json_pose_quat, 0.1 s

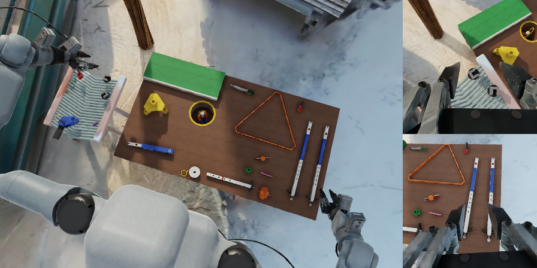R 310 -523 406, 66 15 -74, 18 -98 -4, 34. L 508 490 499, 44 -35 -83, -54 -84 6, 56. Camera 115 -83 1541, 23 7 -97, 30 -95 0
{"right": {"position": [0.310, -0.523, 0.406], "rotation": [0.051, -0.929, -0.078, -0.359], "gripper": 0.034}, "left": {"position": [0.508, 0.490, 0.499], "rotation": [0.112, 0.920, -0.258, 0.273], "gripper": 0.056}}

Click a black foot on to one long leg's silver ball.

{"right": {"position": [0.310, -0.511, 0.370], "rotation": [0.047, -0.942, -0.071, -0.326]}, "left": {"position": [0.511, 0.490, 0.485], "rotation": [0.091, 0.934, -0.264, 0.222]}}
